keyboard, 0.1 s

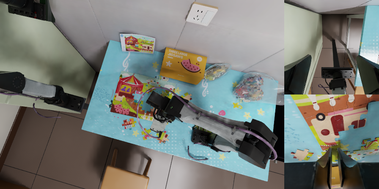R 119 783 93, -5 100 3, -91 -5 41, 11. L -385 529 405, 14 88 46, 97 -2 -25, 87. Camera 832, 0 98 18, 100 0 0

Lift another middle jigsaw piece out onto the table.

R> d9 s11 e2 x5
